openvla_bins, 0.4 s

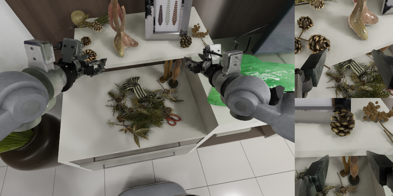R 177 -162 636, -22 -53 82, 97 -24 10, 60. L -173 -134 544, 21 -47 86, 97 20 -13, 66. Camera 902, 0 -48 -88

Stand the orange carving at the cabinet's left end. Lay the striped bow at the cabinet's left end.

129 149 168 144 127 135 174 156 157 192 125 121 116 211
